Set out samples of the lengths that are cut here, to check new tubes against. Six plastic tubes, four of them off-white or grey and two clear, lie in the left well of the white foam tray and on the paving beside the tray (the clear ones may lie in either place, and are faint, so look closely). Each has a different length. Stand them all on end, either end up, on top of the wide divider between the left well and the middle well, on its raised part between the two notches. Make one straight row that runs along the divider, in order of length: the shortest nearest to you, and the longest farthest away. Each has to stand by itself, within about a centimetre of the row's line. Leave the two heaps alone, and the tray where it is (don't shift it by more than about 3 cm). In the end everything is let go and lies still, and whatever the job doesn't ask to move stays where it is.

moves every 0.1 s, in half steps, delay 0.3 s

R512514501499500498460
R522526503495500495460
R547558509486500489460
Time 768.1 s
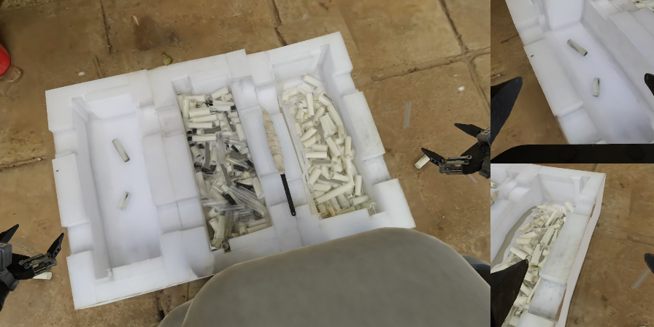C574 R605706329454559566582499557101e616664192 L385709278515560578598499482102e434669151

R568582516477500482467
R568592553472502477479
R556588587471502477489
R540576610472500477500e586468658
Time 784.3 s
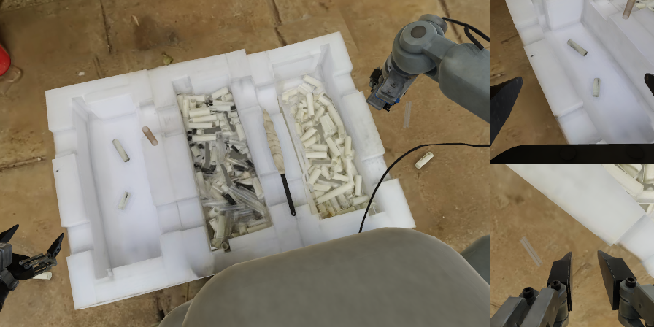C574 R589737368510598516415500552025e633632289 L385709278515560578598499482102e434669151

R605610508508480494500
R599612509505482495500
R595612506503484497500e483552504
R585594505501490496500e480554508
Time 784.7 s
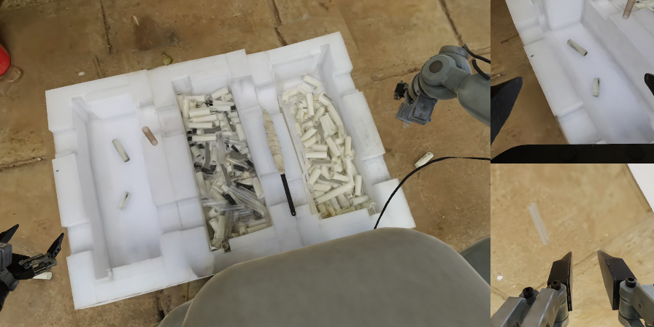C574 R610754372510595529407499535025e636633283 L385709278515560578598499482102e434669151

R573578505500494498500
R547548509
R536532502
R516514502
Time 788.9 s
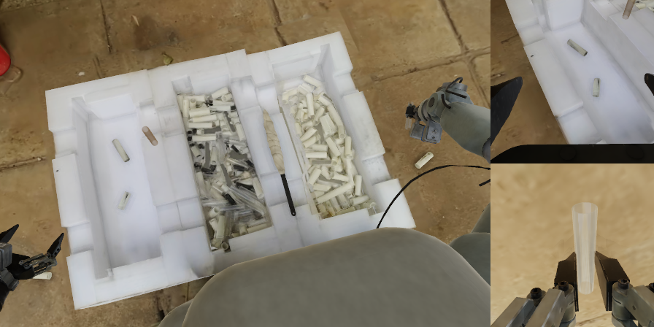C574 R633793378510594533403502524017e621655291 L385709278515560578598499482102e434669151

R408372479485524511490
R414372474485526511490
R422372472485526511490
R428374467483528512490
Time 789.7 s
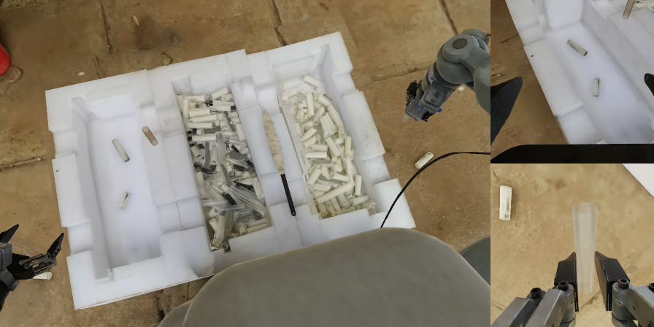C574 R611747363506600506418502558017e637633282 L385709278515560578598499482102e434669151

R399418456485532519490
R385448448482532523490
R378468449484532525490
R374488450486530525490
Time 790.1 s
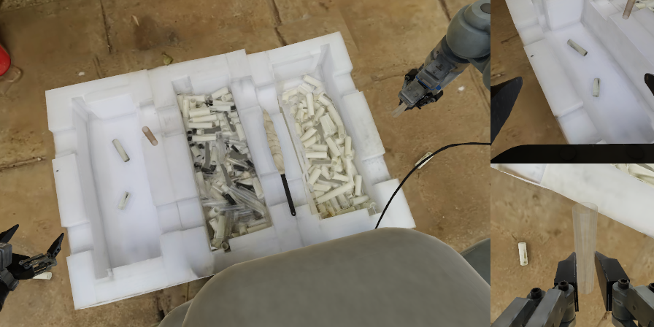C574 R595726354493599492435501576017e638630280 L385709278515560578598499482102e434669151

R368494451486528525490
R367498455487528528490
R364498458489528530490
R365498462489526530490
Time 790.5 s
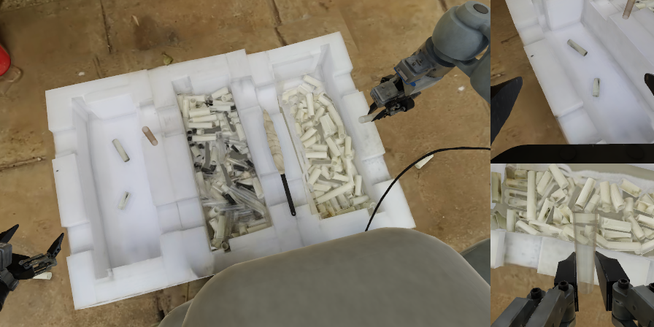C574 R570720344473595485455501589017e639631280 L385709278515560578598499482102e434669151

R362498466491524531490
R361498472493522529490
R360498474493520529490e479562503
R355498479495516532490e472576504
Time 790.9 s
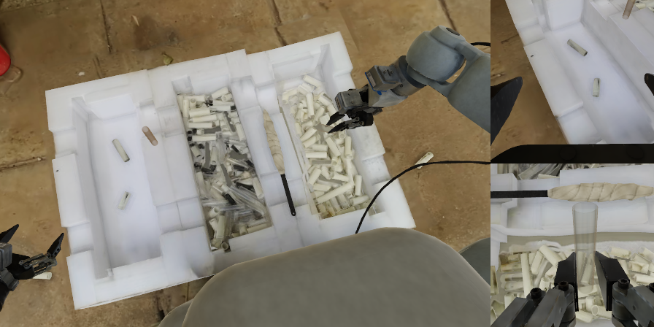C574 R543720336450585486474500597017e637635280 L385709278515560578598499482102e434669151

R354496482495516532490
R356496485495516530490
R356496485497514530490
R356498485498510528490
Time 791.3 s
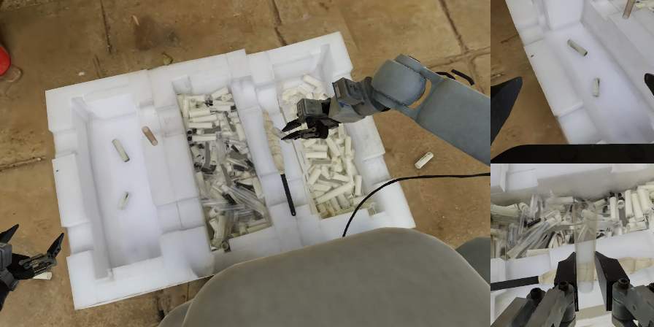C574 R514720333431572492489500599017e633646281 L385709278515560578598499482102e434669151

R356498485498508526490e424602499
R356502485498508524490e414604492
R356504483498508524490
R360518482499506522490
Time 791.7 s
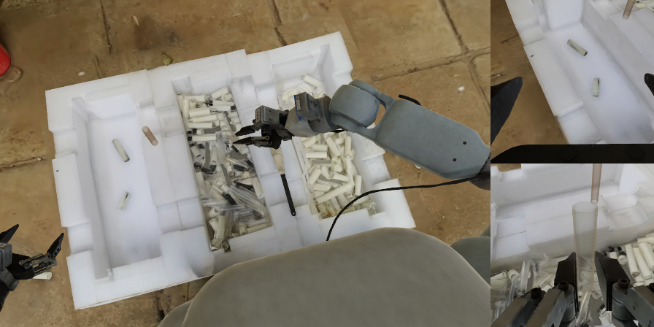C574 R484719330417556498498500600017e622662283 L385709278515560578598499482102e434669151

R366534477499502520490
R386568488498502516490
R404590504497502512490e395560482
R438584520e416540489
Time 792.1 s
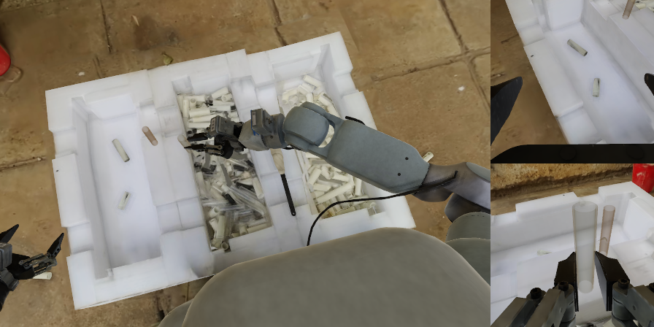C574 R455720327409541502502500600017e604680283 L385709278515560578598499482102e434669151

R459558527
R481530530
R486518515
R495508505
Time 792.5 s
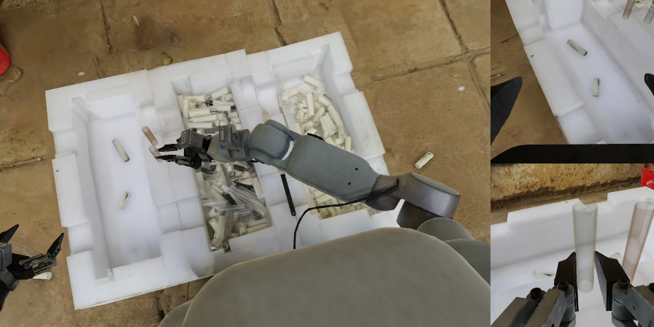C574 R437734327406534502502501600017e586690281 L385709278515560578598499482102e434669151

hold
hold
hold
R499502504
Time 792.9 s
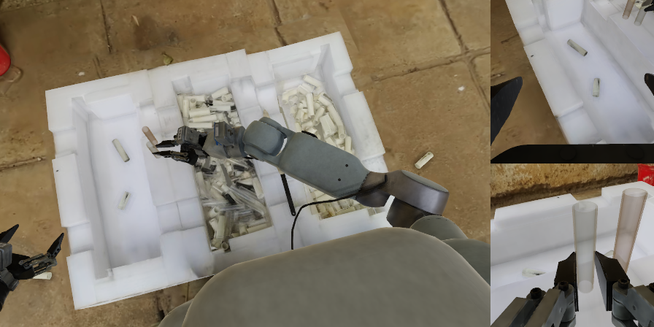C574 R435737330406535502503501600017e581691282 L385709278515560578598499482102e434669151

R498506508
R498504508
R499506506
R499506506
R499506504
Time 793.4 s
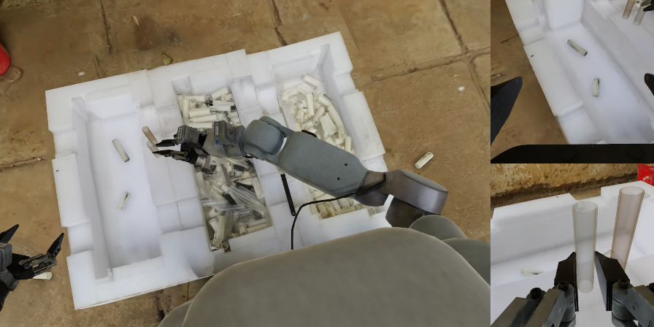C574 R435738331406535502503501600017e581691283 L385709278515560578598499482102e434669151

R497506503
R498506501
R498506500
R500506500
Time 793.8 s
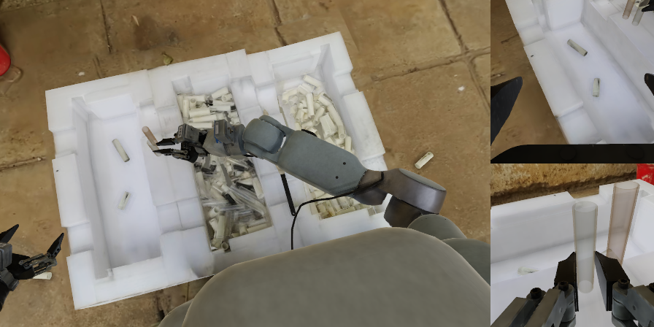C574 R435739332406535502503501600017e580691283 L385709278515560578598499482102e434669151

R500506498
R500508498
R500510498e502494509
R500512498e502494509
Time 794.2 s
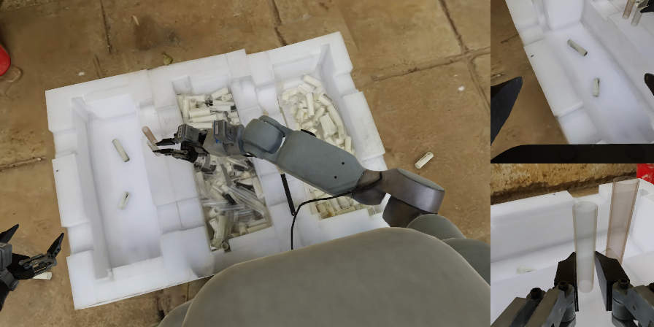C574 R434740332406535502503501600017e579691283 L385709278515560578598499482102e434669151

R500500500500500500490
R500500500
hold
hold
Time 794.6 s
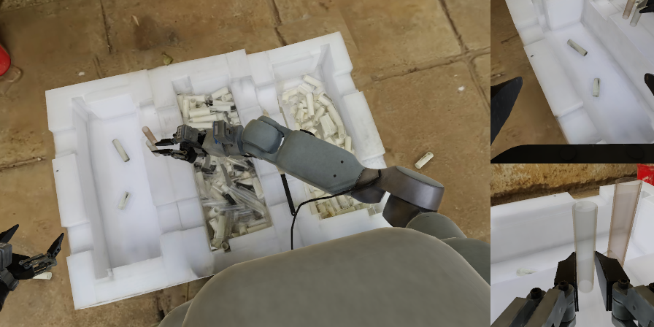C574 R434740332406534502502501600017e579690284 L385709278515560578598499482102e434668151

R500502500500500500514 L504508511498506501460
R500502500500500500509 L507514522493512503460
R502502500500500500507 L514528544486528505460
L519538560480540508469
R504498499 L519542558476550513480
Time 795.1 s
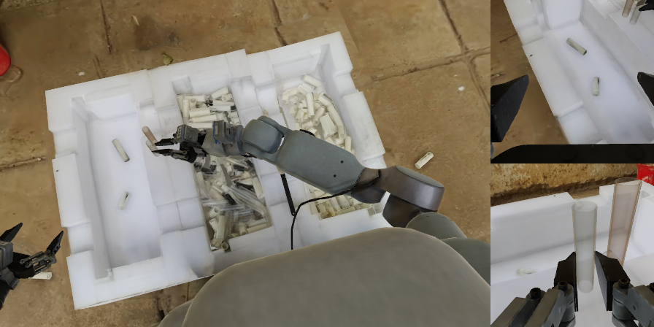C574 R434740332406534502503501600021e579690284 L385710279516562577598500479082e430668153

R509496498 L522544546476554515490
R521490499 L523542526477554519500
R529482499 L522540511477554521500e392414577
R547472501 L524538503479556522500e403406580
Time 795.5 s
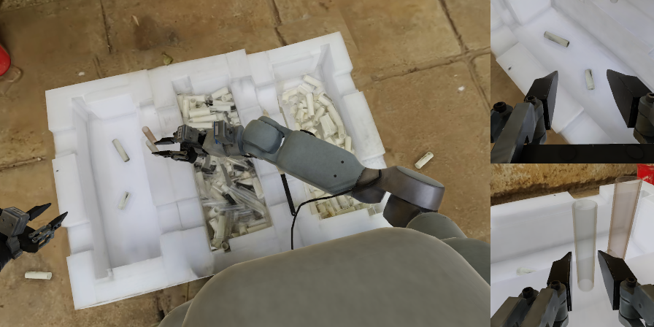C574 R434740332406534502502501600025e580690284 L390717289532573560587502451043e407661163

R558464497 L522536501482556525500
R576452501 L519538505485554527500
R585442503 L520532513490550526500
R554460504 L509518506492532517500
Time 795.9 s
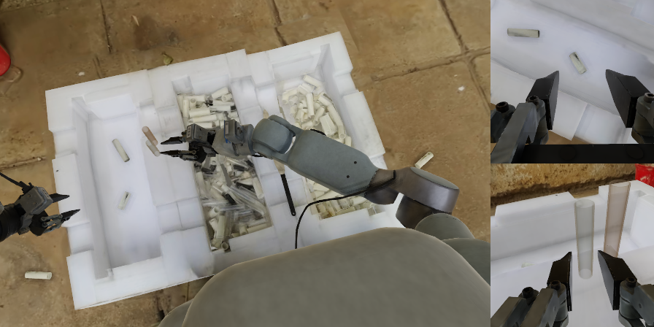C574 R442737331406534502503501600025e587688283 L394724292538586534561504421042e386644180

R540468503 L507520514494532519500
R545464500 L510526529497544524500
R547470511 L522524556500554525500
R527478506 L512524571504554528500
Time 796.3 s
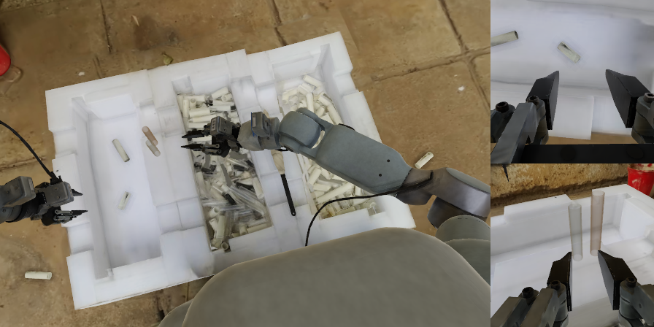C574 R455729332406534502503501600025e600683281 L397730293531594516533505406042e377634195

R509488498 L512526583506552528500e512554589
R504496501e500504492 L509528586508552528500e510534589
Re497506493 L504532589510552527500
L506536590511552525500
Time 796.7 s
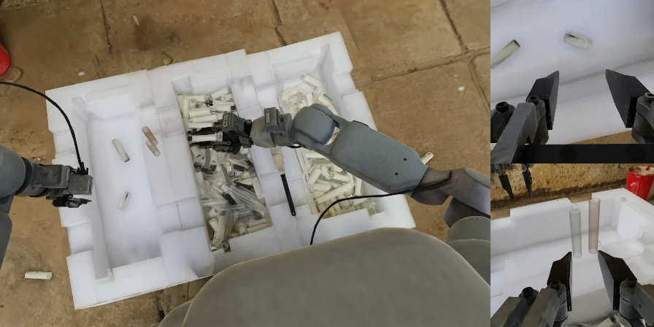C574 R462724333406534502503501600025e606681280 L398736303515599507495508400042e380652208

L505546583513550524500
L504552579517552523500e511514542
L505562559518550521500e506508518
L508568545518550519500
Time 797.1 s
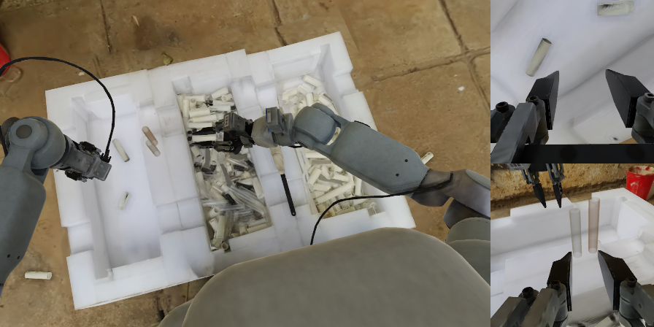C574 R462724333406534502503501600025e606681279 L399743321498599512456510411042e383659223

L514568530515540514500
L512568517512532509500
L507548512507520504500
L503534503503510503500
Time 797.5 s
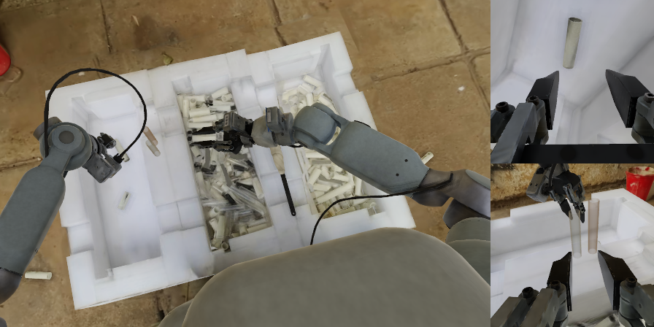C574 R462724333406534502503501600025e606681279 L399754335491595529426513434042e385662227

L501516502
L503508497
hold
hold
